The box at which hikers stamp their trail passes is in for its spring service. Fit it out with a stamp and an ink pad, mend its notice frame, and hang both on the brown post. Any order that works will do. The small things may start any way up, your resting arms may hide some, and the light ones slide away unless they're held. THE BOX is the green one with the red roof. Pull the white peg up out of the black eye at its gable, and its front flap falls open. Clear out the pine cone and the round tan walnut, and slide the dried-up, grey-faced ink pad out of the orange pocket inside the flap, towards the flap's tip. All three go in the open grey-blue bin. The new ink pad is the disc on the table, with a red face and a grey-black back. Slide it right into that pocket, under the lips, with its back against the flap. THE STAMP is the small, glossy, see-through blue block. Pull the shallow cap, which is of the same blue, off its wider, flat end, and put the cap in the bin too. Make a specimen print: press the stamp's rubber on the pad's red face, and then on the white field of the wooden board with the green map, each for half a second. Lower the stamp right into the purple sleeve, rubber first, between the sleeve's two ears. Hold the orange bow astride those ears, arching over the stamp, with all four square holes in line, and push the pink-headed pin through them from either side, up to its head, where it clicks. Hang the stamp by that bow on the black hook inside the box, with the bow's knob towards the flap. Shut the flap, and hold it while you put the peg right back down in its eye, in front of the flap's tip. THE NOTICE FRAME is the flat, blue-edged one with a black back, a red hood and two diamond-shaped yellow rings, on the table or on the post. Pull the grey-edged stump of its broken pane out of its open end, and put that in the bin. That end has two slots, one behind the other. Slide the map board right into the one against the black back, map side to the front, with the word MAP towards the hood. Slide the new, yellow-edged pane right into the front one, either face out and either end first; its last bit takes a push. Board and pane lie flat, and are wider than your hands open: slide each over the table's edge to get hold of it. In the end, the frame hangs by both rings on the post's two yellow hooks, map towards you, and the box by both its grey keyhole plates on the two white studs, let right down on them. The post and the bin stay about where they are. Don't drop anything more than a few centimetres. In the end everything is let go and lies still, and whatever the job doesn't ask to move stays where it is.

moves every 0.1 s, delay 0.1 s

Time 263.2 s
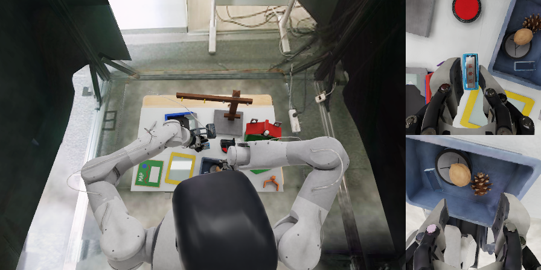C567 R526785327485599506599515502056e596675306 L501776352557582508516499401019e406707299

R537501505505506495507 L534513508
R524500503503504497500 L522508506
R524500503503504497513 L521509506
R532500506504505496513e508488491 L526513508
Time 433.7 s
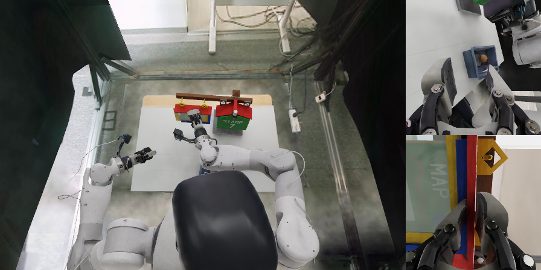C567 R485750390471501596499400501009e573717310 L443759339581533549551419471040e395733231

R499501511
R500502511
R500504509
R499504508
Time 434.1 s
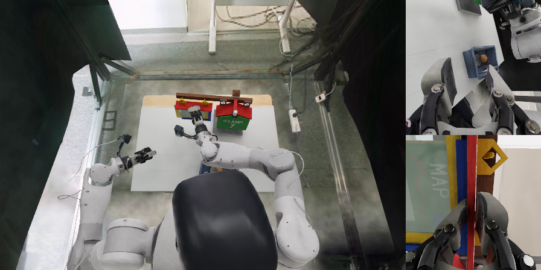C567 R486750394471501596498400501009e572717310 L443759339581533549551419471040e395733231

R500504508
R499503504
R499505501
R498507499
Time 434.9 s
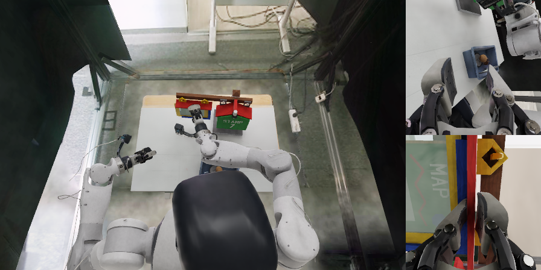C567 R486752397471500596499400500009e570718309 L443759339581533549551419471040e395733231

R500506499
R501506499
R501506499
R501506499
R501506499
R501506499
R501505499
R501505499
R501505499
R501505500499501499514
R502504500499501499514
R501503499499501500511
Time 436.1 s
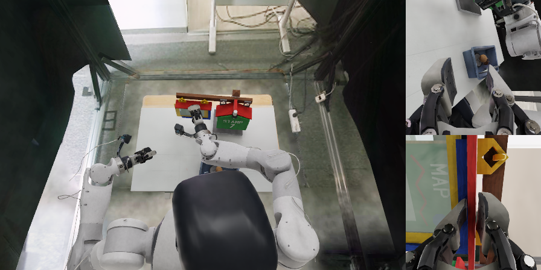C567 R485753396471501596499400500011e570718309 L443759339581533549551419471040e395733231

hold
hold
hold
hold
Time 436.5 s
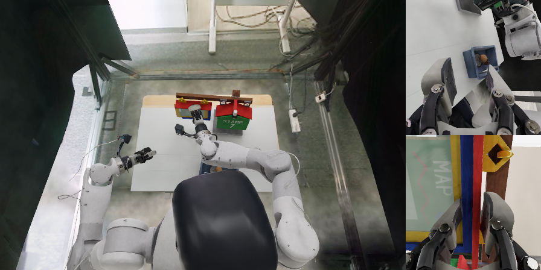C567 R486754396472502596498400501022e570719309 L443759339581533549551419471040e395733231

R504499485
R509499472
R508500473
R512500475500499499508
R517499473500499499508
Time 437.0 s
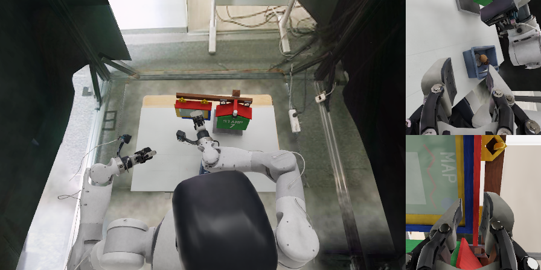C567 R489754387473502596499400501023e575718309 L443759339581533549551419471040e395733231

R518500474500499500505
R510500484e515504495
R509500487500500500511e513505495
R511500487500500500511
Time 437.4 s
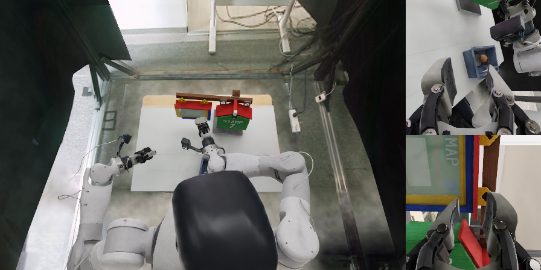C567 R494753378472501596499400501031e583718307 L443759339581533549551419471040e395733231

R510500487500500500507
R509501490
R506501491
R506501493
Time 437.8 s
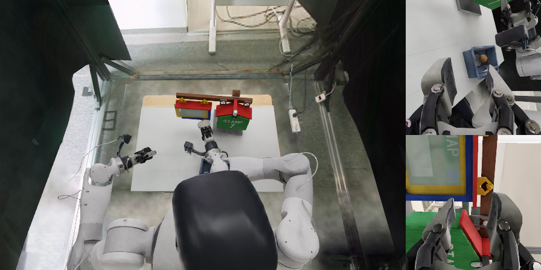C567 R498753374472501596499400501040e586719306 L443759339581533549551419471040e395733231

R505501494
R505501494e509507494
R505501494e509508493
R505501495
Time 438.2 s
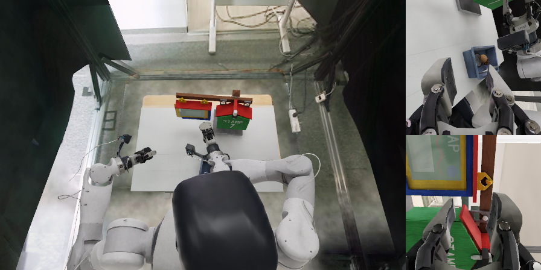C567 R500753371472501596499400501040e589720304 L443759339581533549551419471040e395733231

R503500497
hold
hold
hold
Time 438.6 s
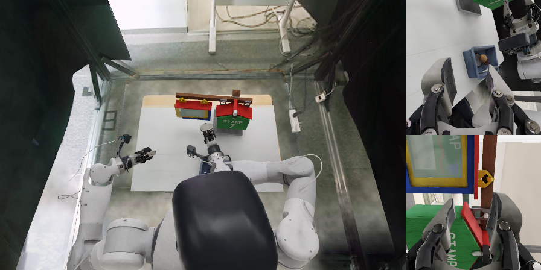C567 R500753370472501596499400501040e590721303 L443759339581533549551419471040e395733231

hold
hold
hold
hold
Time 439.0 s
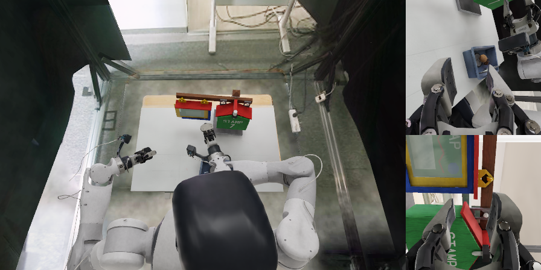C567 R501753370472501596499400501040e590721303 L443759339581533549551419471040e395733231

hold
hold
hold
hold
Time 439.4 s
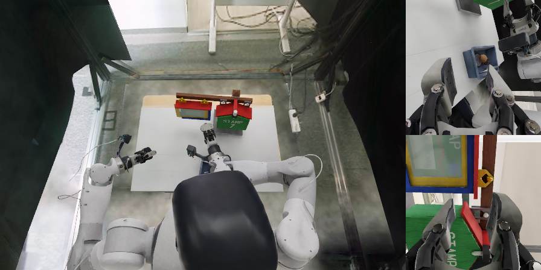C567 R501753370472501596499400501040e590721303 L443759339581533549551419471040e395733231

hold
hold
hold
hold
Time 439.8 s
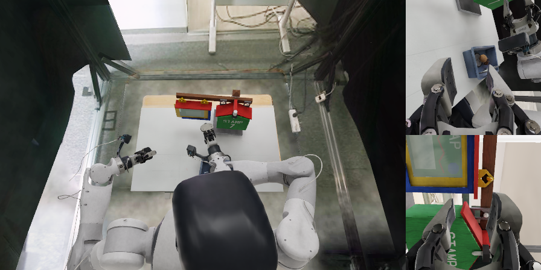C567 R501754370472501596499400501040e590721303 L443759339581533549551419471040e395733231

done
